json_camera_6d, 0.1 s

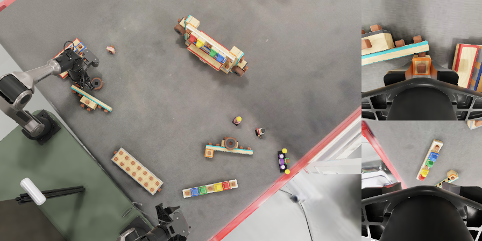R 2 341 1249, 49 -16 86, -49 -87 11, 72. L -419 -164 1515, -11 26 96, -73 -68 10, 31. Camera 1498, 0 -14 -99
{"right": {"position": [0.002, 0.341, 1.249], "rotation": [-0.726, 0.471, 0.502, -0.486, -0.867, 0.109], "gripper": 0.072}, "left": {"position": [-0.419, -0.164, 1.515], "rotation": [-0.678, 0.685, -0.264, -0.726, -0.681, 0.097], "gripper": 0.031}}

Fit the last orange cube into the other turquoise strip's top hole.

{"right": {"position": [0.002, 0.341, 1.249], "rotation": [-0.726, 0.470, 0.502, -0.486, -0.867, 0.108], "gripper": 0.072}, "left": {"position": [-0.418, -0.159, 1.515], "rotation": [-0.666, 0.702, -0.253, -0.739, -0.666, 0.097], "gripper": 0.018}}
